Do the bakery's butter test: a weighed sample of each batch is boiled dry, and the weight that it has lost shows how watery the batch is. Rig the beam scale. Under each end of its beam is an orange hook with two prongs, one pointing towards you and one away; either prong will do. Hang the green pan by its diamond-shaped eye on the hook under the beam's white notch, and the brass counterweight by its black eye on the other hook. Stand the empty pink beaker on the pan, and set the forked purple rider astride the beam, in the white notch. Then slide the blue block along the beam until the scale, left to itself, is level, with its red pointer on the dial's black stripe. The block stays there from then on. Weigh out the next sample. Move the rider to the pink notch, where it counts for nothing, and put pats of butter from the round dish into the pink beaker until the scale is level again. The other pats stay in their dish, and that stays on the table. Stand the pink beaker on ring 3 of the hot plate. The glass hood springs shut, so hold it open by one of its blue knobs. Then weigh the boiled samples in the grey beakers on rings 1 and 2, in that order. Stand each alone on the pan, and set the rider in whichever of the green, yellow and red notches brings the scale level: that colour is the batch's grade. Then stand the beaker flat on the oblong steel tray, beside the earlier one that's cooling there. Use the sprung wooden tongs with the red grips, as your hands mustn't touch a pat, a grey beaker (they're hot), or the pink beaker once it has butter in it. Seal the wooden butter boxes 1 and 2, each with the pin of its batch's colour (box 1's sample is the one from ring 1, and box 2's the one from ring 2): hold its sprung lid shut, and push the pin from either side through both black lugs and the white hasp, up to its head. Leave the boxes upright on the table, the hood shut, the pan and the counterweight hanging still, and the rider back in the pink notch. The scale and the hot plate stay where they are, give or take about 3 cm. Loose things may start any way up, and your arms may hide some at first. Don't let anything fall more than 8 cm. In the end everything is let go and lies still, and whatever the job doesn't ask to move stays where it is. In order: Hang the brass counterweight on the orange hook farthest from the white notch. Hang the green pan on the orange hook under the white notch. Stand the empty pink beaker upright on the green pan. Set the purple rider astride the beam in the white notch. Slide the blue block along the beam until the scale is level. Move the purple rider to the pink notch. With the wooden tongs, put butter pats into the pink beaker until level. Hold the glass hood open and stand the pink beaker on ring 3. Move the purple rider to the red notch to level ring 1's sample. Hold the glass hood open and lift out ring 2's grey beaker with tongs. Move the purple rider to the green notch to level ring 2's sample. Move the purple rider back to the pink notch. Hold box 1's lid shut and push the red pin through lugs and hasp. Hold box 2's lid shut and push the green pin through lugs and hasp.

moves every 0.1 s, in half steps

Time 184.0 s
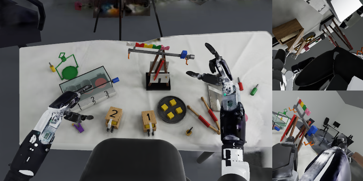C562 R551675376421493561556449566095e570693280 L453697347586541531498443582094e398692262

R498504476494500496500 L486480503496492496500
R499508450486500493500 L474460504492486493500
R501524418475500486500 L453442517487476487493
R499534396469502482500 L436434530483466481493
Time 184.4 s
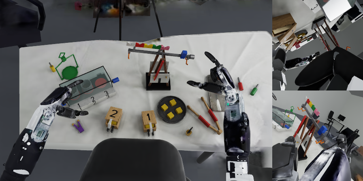C562 R550676364421506561552455572095e573696270 L446689349584538540481451585091e397691263

R501546388465502478487 L431446548483462477476
R501554386460502476487 L432462558482464475479
R501562390458502477479 L435488574482466471474
R499570394456500475484 L437504584482468469482
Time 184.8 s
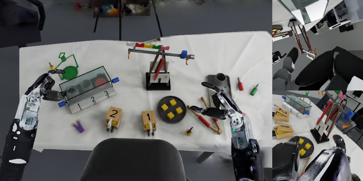C562 R550687341425536556547469583071e580696249 L431684363577529557451469582053e399691270

R500582404454500473483 L444522592482470469490
R500588412452502473489 L446532596484472469500
R501594428452502475495 L454540593486476471500
R500598440454500475500e541454475 L462544589488480475500
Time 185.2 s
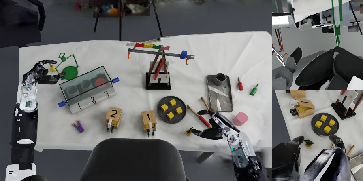C562 R549706325436566539544490589057e585690236 L420692382570521568432491573046e406691283

R499582460465500480500e540458497 L472538570491486481500
R504564476473500484500 L481528553493492484500
R501532492487500491500 L492512529497496492500
R500506500 L501500510
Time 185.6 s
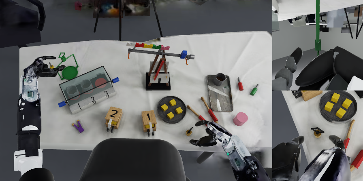C562 R550716321442577528543500590057e590685237 L416697390568518571428500569046e411687292

hold
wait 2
R498498504497486492500
R496498506495472482500
R499496510495468478500
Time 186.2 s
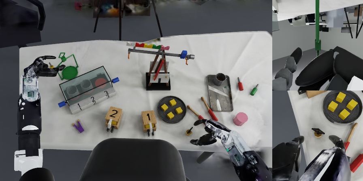C562 R549716321446582518531500595057e593683242 L416697391568518571428500569046e411687292

R497498512495466478500e540448564
R491514511495478486500e530460554
R491528511499490492500
R484532505500496498488
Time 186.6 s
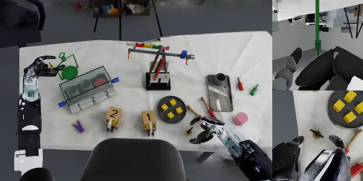C562 R547720323451587509518500598053e597678251 L416697391568518571428500569046e411687292

R482526503500498500488
R488514503500500500473e503492514
R494508500500500500478e509484513
R502502502500500498475
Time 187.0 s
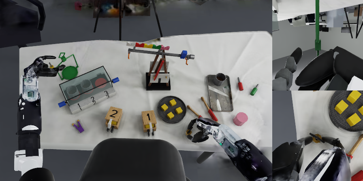C562 R545723323451587509518500598019e597678253 L416697391568518571428500569046e411687292

R502502500500500500483
R500500500500500500487
R500500500500500500487
R500502500500500500487
hold
R500478502500502502490
R500456506
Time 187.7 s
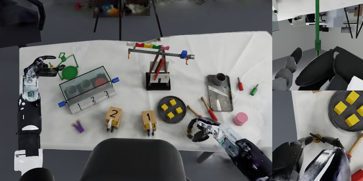C562 R545721323451586509519500598019e597677254 L416697391568518571428500569046e411687292

R497446544501510508490
R493444581499520514490
R489440603501524518490e487498575
R487438611503524520490e483492581
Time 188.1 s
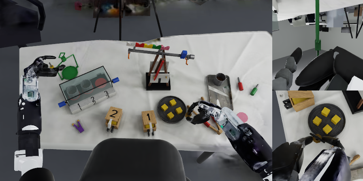C562 R544710339444581516533505594019e595677264 L416697391568518571428500569045e411687292

R489436613503524518490
R485434611501526520490
R485436607501526520490
R485440603501524518490
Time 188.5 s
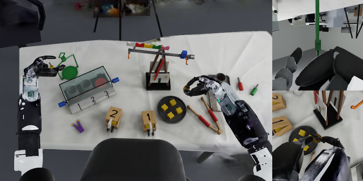C562 R543698362438573528550510586019e589676279 L416697391568518571428500569045e411687292

R487452581501518514490e472478562
R488460561503512512490e481474547
R496478532502506504490
R495492510
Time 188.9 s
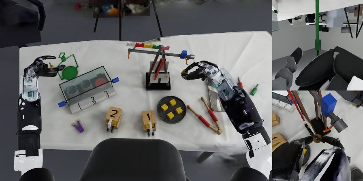C562 R541692372436569533556513582019e585673287 L416697391568518571428500569045e411687292

hold
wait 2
R499500508500496504490
R499498514500494506490
R497498518500494506490
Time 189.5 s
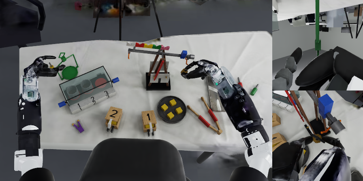C562 R541692374433568531553514583019e584673289 L416697391568518571428500569045e411687292

R497496518500494506490
R497498518e495482518
R499500518e497480516
R503502518
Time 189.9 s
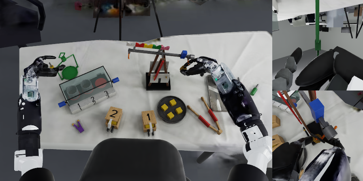C562 R541692377431566530551515584019e582670292 L416697391568518571428500569045e411687292

R501506516
R497506510
R496506506
R498502504502500500514
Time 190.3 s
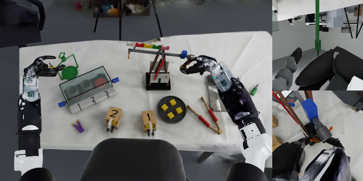C562 R541694379431566530551515584019e581670294 L416697391568518571428500569045e411687292

R498500502500500500508
R498500500500498500505
hold
hold
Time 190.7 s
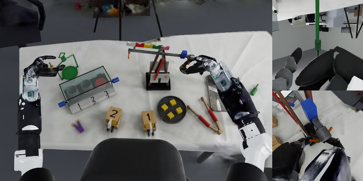C562 R541694380431566530551515585019e580670294 L416697391568518571428500569045e411687292

hold
R498500500500500500523
R500500500500500500523
R500500500500500500512
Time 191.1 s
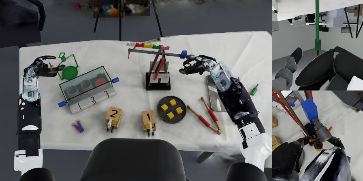C562 R541694380431566530551515585034e580670294 L416697391568518571428500569045e411687292

R500500500500500500505
hold
hold
hold
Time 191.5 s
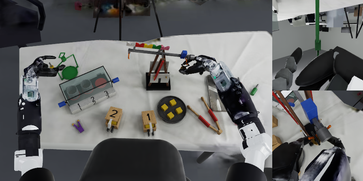C562 R541694380431566530551515585035e580670294 L416697391568518571428500569045e411687292

hold
hold
hold
hold
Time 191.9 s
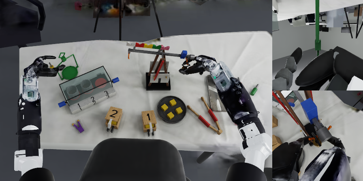C562 R541694380431566530551515585035e580670294 L416697391568518571428500569045e411687292

hold
hold
hold
hold
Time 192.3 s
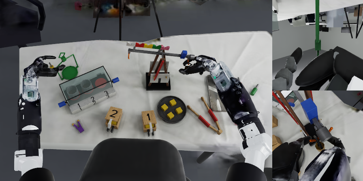C562 R541694380431566530551515585035e580670294 L416697391568518571428500569045e411687292

hold
hold
hold
hold
